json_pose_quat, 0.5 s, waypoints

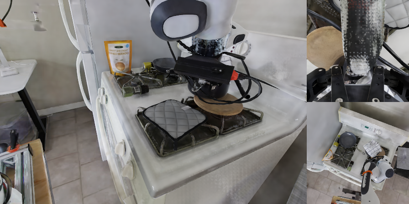R 657 -87 119, 42 20 -88, -41 91 1, 44. Camera 225 -367 343, 51 68 -52, 81 -58 4
{"arm": {"position": [0.657, -0.087, 0.119], "rotation": [0.235, -0.204, 0.949, 0.053], "gripper": 0.044}}

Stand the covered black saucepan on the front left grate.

{"arm": {"position": [0.657, -0.086, 0.119], "rotation": [0.235, -0.204, 0.949, 0.054], "gripper": 0.002}}
